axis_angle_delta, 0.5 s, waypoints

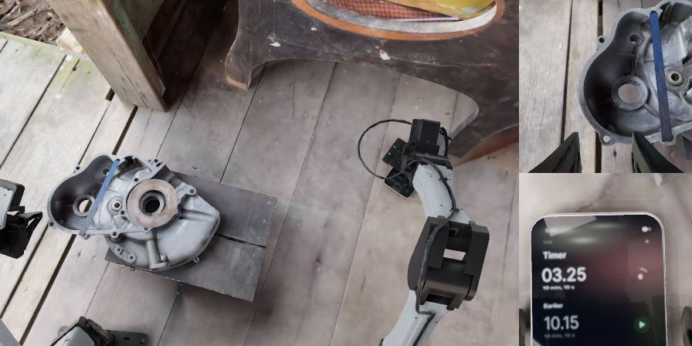R 491 -398 15, 37 -26 -89, -56 -83 1, 97. L 233 419 247, 64 -14 -75, -22 -98 0, 35. Camera 62 -40 1057, 34 3 -94, 9 -100 0

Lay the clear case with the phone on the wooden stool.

right position: -0.1 0.2 -0.8; rotation: 0.31 -0.35 0.89 1.0; gripper: 8.9
left position: 0.0 0.0 0.0; rotation: 0.39 0.61 0.69 0.1; gripper: 3.5
